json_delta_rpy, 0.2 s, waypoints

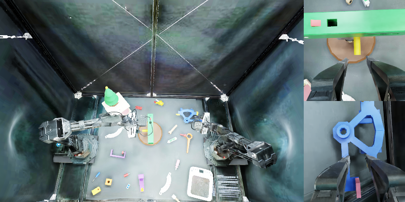R 215 -319 75, 55 48 -69, 80 -7 59, 26. L 104 75 178, 4 -52 -86, -100 -4 -1, 29. Camera -217 19 1256, 44 -1 -90, 1 -100 2

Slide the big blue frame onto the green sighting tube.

{"right": {"position": {"x": -14.7, "y": -2.1, "z": -12.8}, "rotation": {"roll": -0.5, "pitch": 2.0, "yaw": 1.4}, "grip": 0.40}, "left": {"position": {"x": 0.0, "y": -0.1, "z": 0.0}, "rotation": {"roll": 0.0, "pitch": 0.0, "yaw": 0.1}, "grip": 0.48}}
